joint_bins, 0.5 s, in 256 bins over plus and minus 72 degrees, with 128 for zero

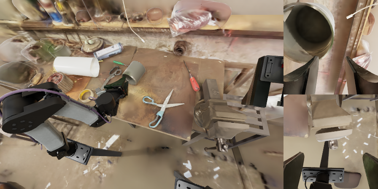R joints -11 85 109 -86 -6 -11, 277 -352 301, 48 2 -88, 2 -100 -1, 87. L joints -38 112 30 74 -50 -102, 396 134 104, 97 21 -9, 7 11 99, 38. Camera 89 -127 590, 44 25 -86, 28 -95 -14

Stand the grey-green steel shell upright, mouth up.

128 128 128 128 128 128 255 128 127 128 127 128 128 110
